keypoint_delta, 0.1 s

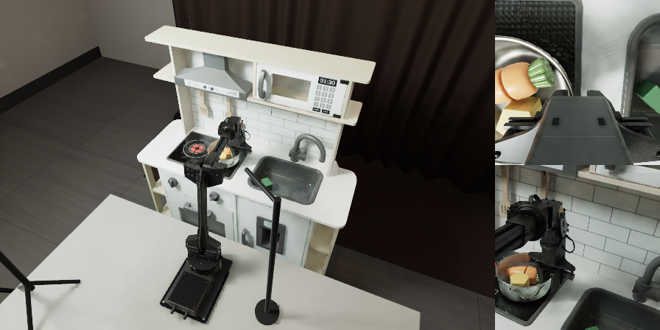R -31 769 874, 6 99 12, 92 -1 -39, 17. Camera 818, 0 68 73, 100 0 0

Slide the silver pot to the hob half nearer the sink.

R512499491493499508501501504
